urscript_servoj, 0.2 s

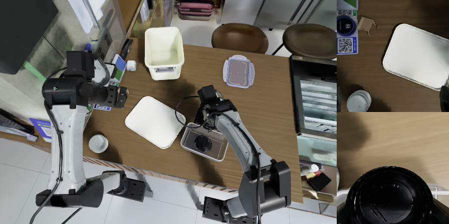R joints 27 96 76 -57 9 36, 326 -89 125, 27 -3 -96, -16 -99 -1, 73. L joints 13 76 99 -84 5 11, 273 277 320, 49 1 -87, 1 -100 -1, 98. Camera -11 -10 873, 42 13 -90, 22 -98 -4
servoj([0.4796, 1.6796, 1.3258, -0.9875, 0.1530, 0.6248]) # right
rq_move(66) # right
servoj([0.2258, 1.3334, 1.7250, -1.4634, 0.0956, 0.1891]) # left
rq_move(2) # left

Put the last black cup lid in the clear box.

servoj([0.5314, 1.5860, 1.2561, -0.9912, 0.1718, 0.7014]) # right
rq_move(82) # right
